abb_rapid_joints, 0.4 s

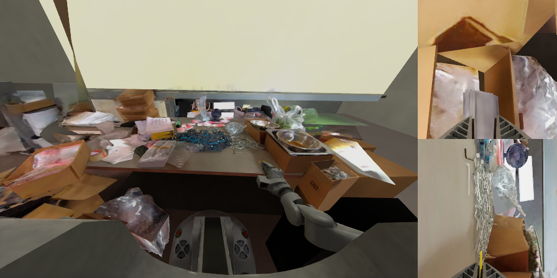R joints -97 -65 -35 -122 -24 -44 -23, 318 -316 62, 98 -3 -18, 18 -5 98, 1. L joints 160 43 -40 -132 -117 -13 52, -11 595 -24, 39 42 -82, 92 -24 31, 18. Base. Camera -236 23 564, 86 0 -51, 0 -100 0
T_ROB_R: MoveAbsJ [-97.4,-64.5,-35.3,-121.6,-24.3,-44.0,-23.4], vmax, fine, tool0;
T_ROB_R: g_MoveTo 1.3;
T_ROB_L: MoveAbsJ [160.2,43.4,-39.6,-132.4,-116.8,-12.6,52.2], vmax, fine, tool0;
T_ROB_L: g_MoveTo 18.0;
Set_base [0.0,0.0,0.0];

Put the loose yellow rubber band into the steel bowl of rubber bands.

T_ROB_R: MoveAbsJ [-93.8,-66.8,-33.4,-126.9,-21.8,-48.5,-14.3], vmax, fine, tool0;
T_ROB_R: g_MoveTo 1.6;
T_ROB_L: MoveAbsJ [160.3,42.6,-40.0,-132.7,-116.9,-11.6,52.7], vmax, fine, tool0;
T_ROB_L: g_MoveTo 20.5;
Set_base [-0.1,0.1,0.0];
